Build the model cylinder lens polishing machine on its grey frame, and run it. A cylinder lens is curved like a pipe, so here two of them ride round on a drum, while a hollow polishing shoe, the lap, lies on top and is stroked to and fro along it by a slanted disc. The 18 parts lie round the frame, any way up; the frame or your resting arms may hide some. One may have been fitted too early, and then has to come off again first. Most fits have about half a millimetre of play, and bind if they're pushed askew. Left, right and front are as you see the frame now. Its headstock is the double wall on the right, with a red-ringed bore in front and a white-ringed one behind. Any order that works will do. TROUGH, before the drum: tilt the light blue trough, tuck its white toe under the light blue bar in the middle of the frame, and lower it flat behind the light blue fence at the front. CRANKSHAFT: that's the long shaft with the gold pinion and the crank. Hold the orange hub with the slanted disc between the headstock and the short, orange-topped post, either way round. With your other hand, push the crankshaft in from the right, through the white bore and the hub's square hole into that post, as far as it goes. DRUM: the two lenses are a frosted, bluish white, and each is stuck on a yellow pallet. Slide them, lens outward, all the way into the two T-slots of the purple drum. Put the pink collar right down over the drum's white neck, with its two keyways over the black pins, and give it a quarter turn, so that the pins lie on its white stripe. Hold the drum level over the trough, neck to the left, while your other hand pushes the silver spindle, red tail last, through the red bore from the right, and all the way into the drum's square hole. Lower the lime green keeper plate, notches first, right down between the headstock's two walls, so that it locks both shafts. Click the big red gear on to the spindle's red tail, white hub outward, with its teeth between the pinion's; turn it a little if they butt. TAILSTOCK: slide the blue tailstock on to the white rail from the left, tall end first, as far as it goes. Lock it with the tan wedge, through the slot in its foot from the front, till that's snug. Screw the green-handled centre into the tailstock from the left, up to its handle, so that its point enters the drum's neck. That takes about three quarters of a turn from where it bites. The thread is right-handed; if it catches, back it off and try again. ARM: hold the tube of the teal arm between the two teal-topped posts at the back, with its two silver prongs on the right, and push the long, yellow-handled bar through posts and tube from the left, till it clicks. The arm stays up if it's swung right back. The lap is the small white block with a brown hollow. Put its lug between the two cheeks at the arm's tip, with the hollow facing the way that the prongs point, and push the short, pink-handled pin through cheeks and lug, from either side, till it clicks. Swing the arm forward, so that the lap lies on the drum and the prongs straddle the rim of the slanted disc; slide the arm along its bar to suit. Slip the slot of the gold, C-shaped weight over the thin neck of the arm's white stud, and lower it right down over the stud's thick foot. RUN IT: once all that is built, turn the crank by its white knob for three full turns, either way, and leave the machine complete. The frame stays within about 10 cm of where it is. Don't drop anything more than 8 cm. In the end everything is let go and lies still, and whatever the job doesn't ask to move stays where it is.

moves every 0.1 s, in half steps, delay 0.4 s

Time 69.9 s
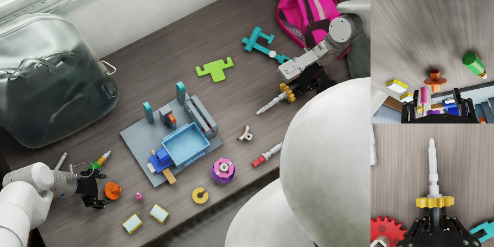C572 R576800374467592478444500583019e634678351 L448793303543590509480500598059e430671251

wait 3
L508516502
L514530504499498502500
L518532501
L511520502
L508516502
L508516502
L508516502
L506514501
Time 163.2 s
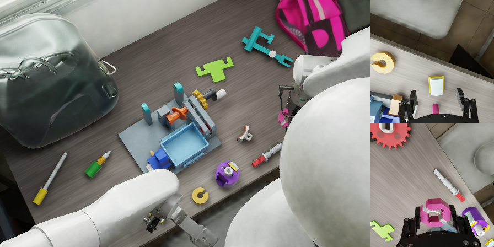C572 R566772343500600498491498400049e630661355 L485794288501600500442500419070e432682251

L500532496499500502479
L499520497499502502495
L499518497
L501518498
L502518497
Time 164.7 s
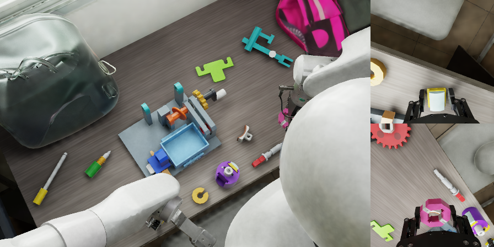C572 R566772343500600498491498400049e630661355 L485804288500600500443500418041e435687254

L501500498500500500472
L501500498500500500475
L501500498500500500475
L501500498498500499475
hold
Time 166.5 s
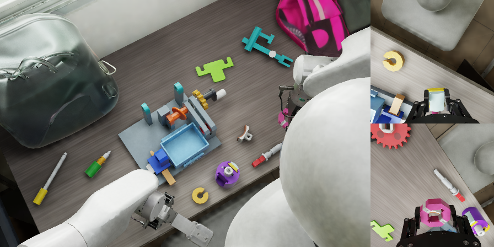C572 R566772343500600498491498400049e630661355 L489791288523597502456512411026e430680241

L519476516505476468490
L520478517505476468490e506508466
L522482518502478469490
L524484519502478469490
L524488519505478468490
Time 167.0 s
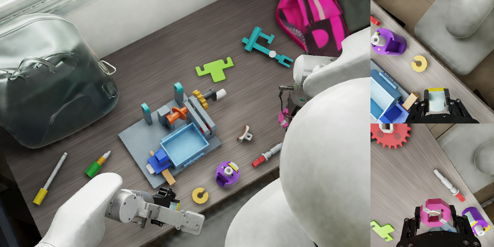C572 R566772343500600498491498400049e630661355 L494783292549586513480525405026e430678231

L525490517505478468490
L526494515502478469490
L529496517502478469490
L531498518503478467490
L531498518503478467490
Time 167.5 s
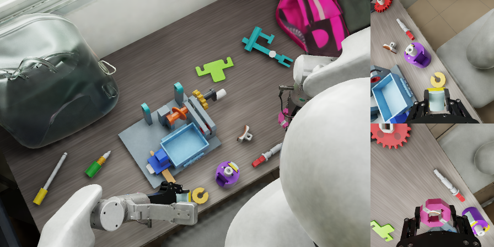C572 R566772343500600498491498400049e630661355 L501778297568568527508530405026e431681227

L530502515500478468490
L530504515501480466490
L532506516503480467490
L532508516502478469490e523556504
L532508516502478469490e529560503
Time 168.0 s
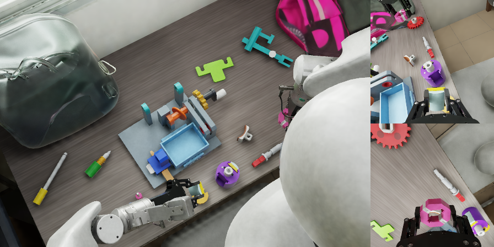C572 R566772343500600498491498400049e630661355 L509776302578544544536526410026e433688228

L530508515503478467490
L520508509502488480490
L518510506500490484490
L514506513501488482490
L518508508501488482490
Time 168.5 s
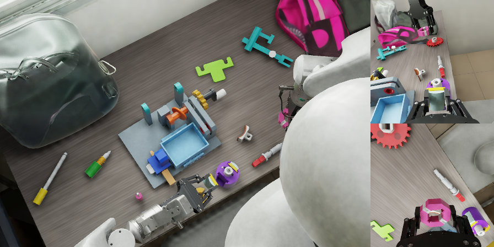C572 R566772343500600498491498400049e630661355 L517777307578518560559514420026e439701231

L511506509501490487490
L510506506502492489490
L509506508502492489490
L510506506500492488490
L509506508501492487490e528530488
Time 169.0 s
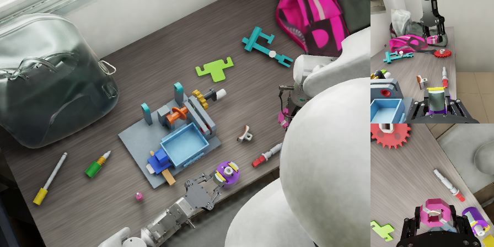C572 R566772343500600498491498400049e630661355 L520779308574508567567506426026e444709232

L506506506502494492490e525526485
L502504501
L500500500
hold
hold
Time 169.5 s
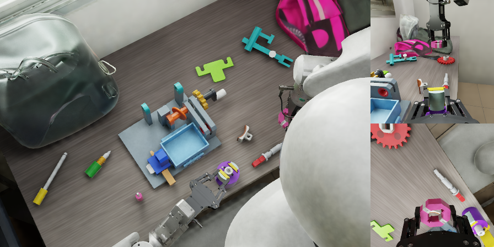C572 R566772343500600498491498400049e630661355 L523780310570500572572500430026e448714232

L499506502
L499510502499500502490
L500514500
L500510500
L501508498
L501506498e508506486
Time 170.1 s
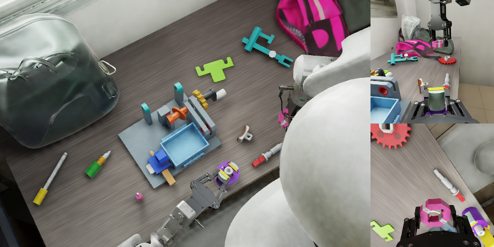C572 R566772343500600498491498400049e630661355 L523781310569500572572500431026e450716231

L500508500e509508484
L499508502
L499506502
hold
hold
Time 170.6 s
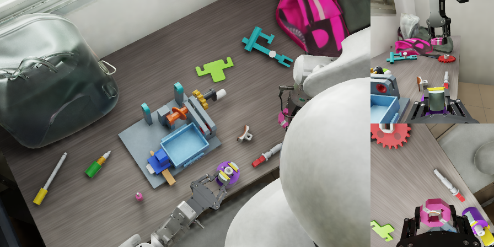C572 R566772343500600498491498400049e630661355 L523783310570500572572501430026e451717231

hold
L500508500
L499512502
L500510500
L500508500
L498510499
L500508500e509506489
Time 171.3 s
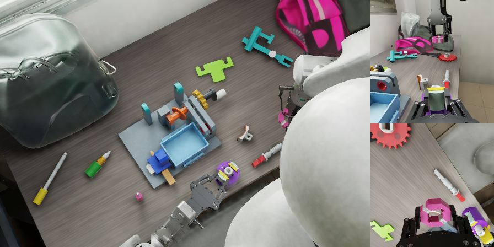C572 R566772343500600498491498400049e630661355 L522784310569500572572501431026e453718230

L500504500e505504487
hold
hold
hold
L500500500500500500514
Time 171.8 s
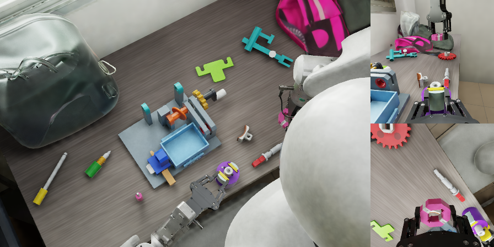C572 R566772343500600498491498400049e630661355 L522786310569500572572500431026e454719230

L500500500500500500509
L500500500500500500508
hold
hold
hold
hold
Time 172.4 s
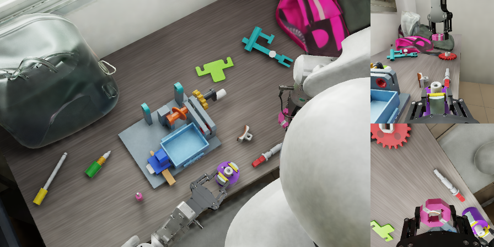C572 R566772343500600498491498400049e630661355 L522786310569500572572500431034e455719230

R478506482 L487500486500500500536
R454514464500496500490 L474500473500500500536
R461512468500494500490 L476502477500500500526
R462512466500494500490 L485504486496500502507
R451514462500494500490 L490504489493502505500e493488473
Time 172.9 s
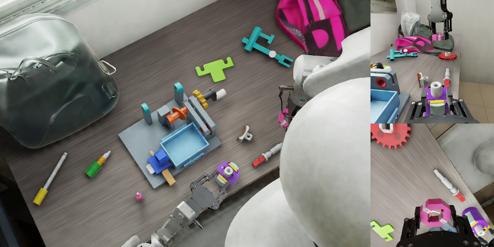C572 R564772342500600498490498401049e627661356 L522786310569500572572501431044e454719229

R444516453498492499490 L489502491493502508500e490486469
R442516452500492500490 L494500499489500510500
R442516452499494502490 L501502505485502514500
R443516451499494502490e430536505 L502500508486504515500
R444518453500494500490 L506500510487502514500
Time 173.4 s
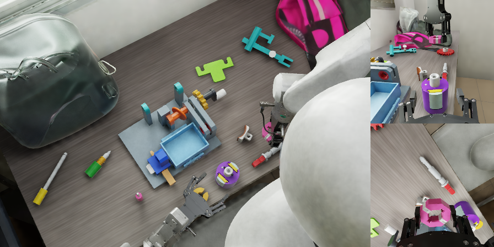C572 R553775333500600498494498400049e613665361 L518787305570505571571500430070e452716225

R447518453498494499490 L508504510488502512500
R453514458499494502490 L509502508492502509500
R463510469 L505502507493502508500
R473508475500496500490
R474506480
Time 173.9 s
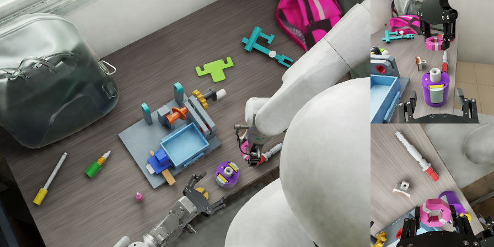C572 R539779322500600498498498400049e596671363 L519789307570523568570499428070e448711222

R478504482
R483504485499498502490
R485504489
R485504489
R485502489
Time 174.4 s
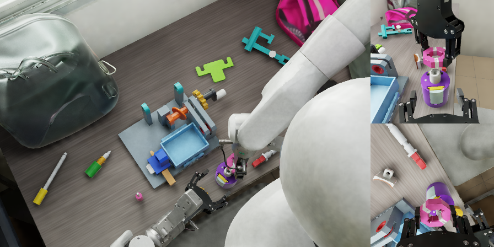C572 R532781316500600498501498400049e586675362 L520789308569528566569500428070e446710223

R487502490500498500490
R489504491
R492502493
R498500496
hold
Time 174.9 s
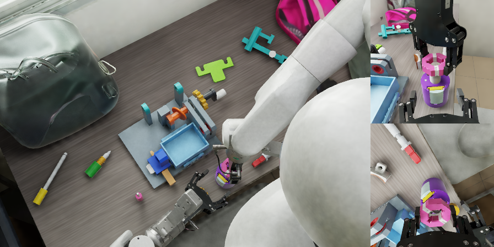C572 R529782314499600498502498400049e583676361 L520789308569528566569500428070e446710223

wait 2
L508514510
L518528517
L517522515
L518516513
L517516515
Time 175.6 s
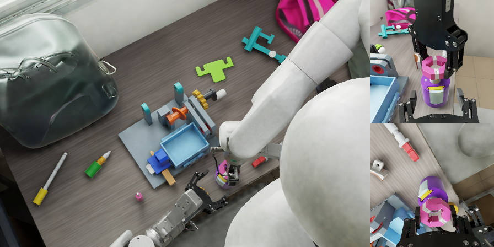C572 R529782313500600498503498400049e581677360 L520790308569528566569500428070e447711223

L519514516
L509512508
L509508508
L509506508
L511504509
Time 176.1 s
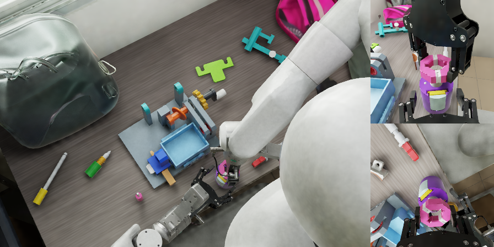C572 R529782313499600498503498400049e581677360 L524794312570528566569500428070e450715227

L508506510
L510504511
L508504510
L504502505
hold
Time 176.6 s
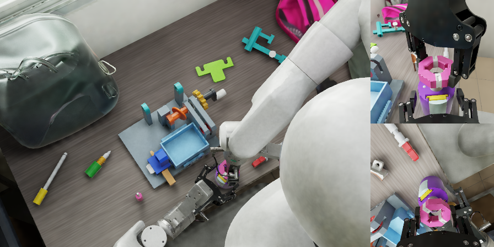C572 R529782313499600498503498400049e581677360 L527796314570528566569499428070e452717229

hold
hold
L501502503502500501460
L501502503502500501460
L499498502501500498460
L500498500501500498460
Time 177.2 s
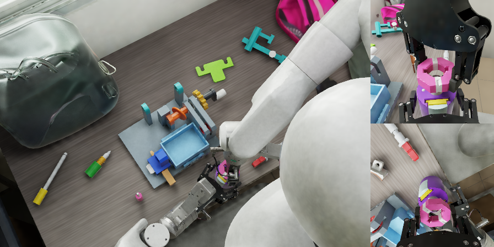C572 R529782313499600498503498400049e581677360 L528796315570528566569499428070e453718230

L500500500500500500460
hold
hold
hold
hold
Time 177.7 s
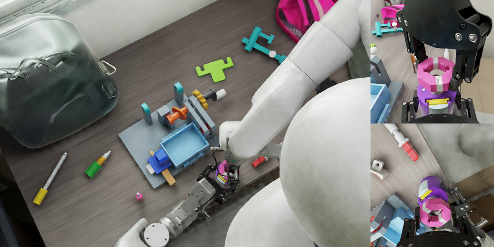C572 R529782313499600498503498400049e581677360 L527796315570527566569500428060e453718230

R500506500
R500512500
R501514503501502498490
R503512502
R501510503
R502510504
R502510504
R502506501
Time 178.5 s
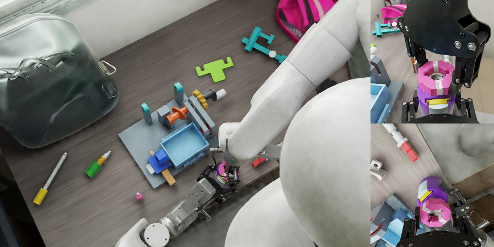C572 R528784313500600498502498400049e581678360 L528796315569528566569500428060e453718230

hold
hold
hold
R502508501
R502514501
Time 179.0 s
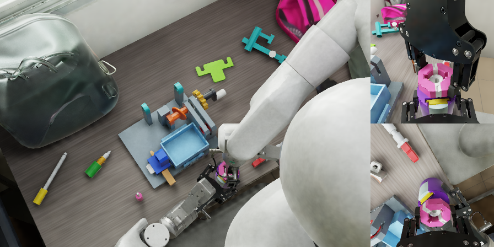C572 R528785313500600498502498400049e580679360 L528796315570528566569500428060e453718230

R501516498
R501514498
R501514498
R500514500
R500508500
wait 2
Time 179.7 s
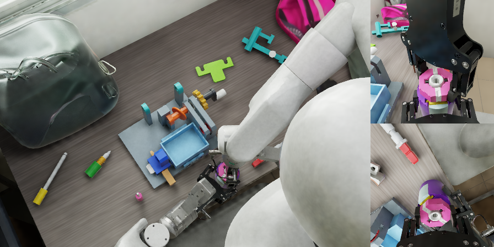C572 R528788313500600498502498400049e580681359 L528796315570528566569500428060e453718230

hold
R501500498500516500490
R501500498500534500490
R501500498500540500490
R501500498500540500490
R501500498500540500490
R501500498500540500490
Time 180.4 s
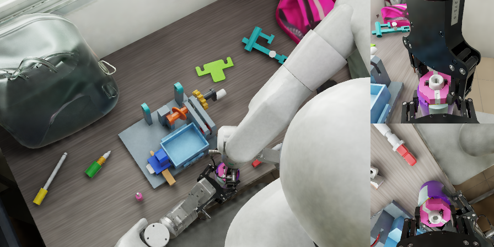C572 R528789313500600499490499401049e581682359 L528796315570528566569500428060e453718230

R501500498498540499490
R501500498497538501490
R501500498499538502490
R501500498500540500490
R501500498500540500490e500500500
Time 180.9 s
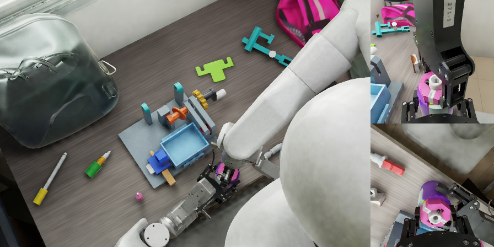C572 R528789313500600499455499411049e584686359 L528796315570528566569500428060e453718230

R501500498500540500490e497494501
R501500498500538500490
R501500498500538500490
R501500498498540499490
R501500498497540501490e500498500
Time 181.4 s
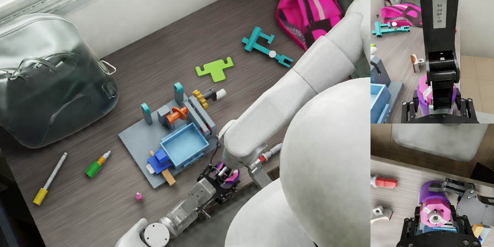C572 R528789313499600499426498432049e587689358 L528796315570528566569500428060e453718230

R501500498499540502490e496494502
R500500500500536500490
R501500498500538500490
R501500498500540500490
R501500498500540500490e501504498
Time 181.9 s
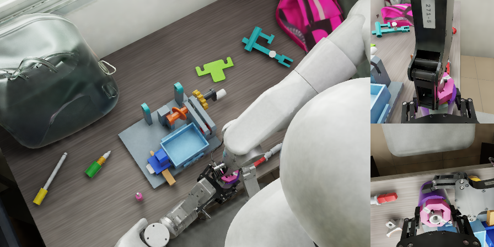C572 R528789313498600499407498463049e588690358 L528796315570528566569500428060e453718230

R501500498498540499490e498502499
R500500500500520500490
hold
hold
hold
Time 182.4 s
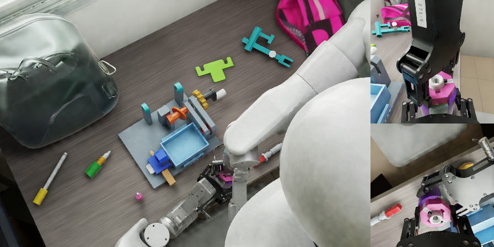C572 R528789313498600500400498498049e589692357 L528796315570528566569500428060e453718230

R500500500500500500514
R500500500500500500509
R500500500500500500507
hold
hold
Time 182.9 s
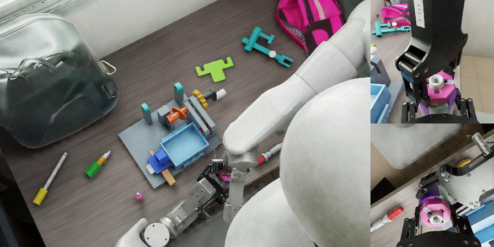C572 R528789313498600500400498500053e589691357 L528796315570528566569500428060e453718230

hold
R500472500
R501442498
R506448506499486497500
R514468513497472494500e487442518
R523486516496464491500e484440516
R521492524500460493500
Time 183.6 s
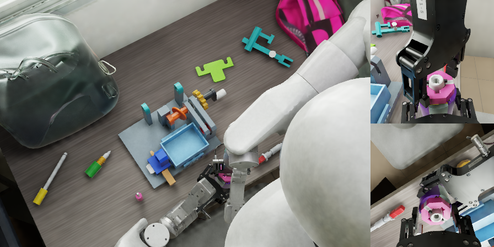C572 R528784312498600500400498500057e588689358 L528796315570528566569500428060e453718230

R526502520498462492500
R527508521499464490500
R527510521497464489500e479460504
R526510520496462491500e473458503
R524510523498460492500
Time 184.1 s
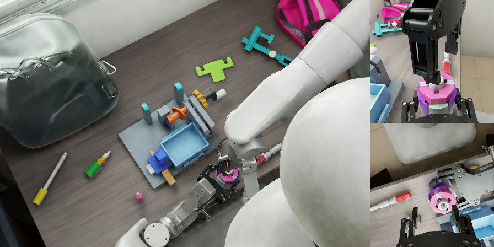C572 R533780314505600496405504469057e586678361 L528796315570528566569500428060e453718230

R525512521499462490500
R524514519497462489500
R523514516496462491500
R523514516496462491500
R523514516496462491500
